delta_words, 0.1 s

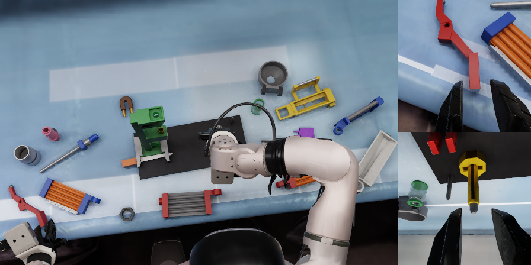R 46 849 244, -2 86 51, -100 0 -3, 28. L -360 932 41, -23 70 68, 87 -16 46, 27. Camera 952, 0 96 28, 100 0 0

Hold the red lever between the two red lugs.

R right 0 tipaway 0 open 1 L left 4 down 6 away 6 tipleft 1 open 1
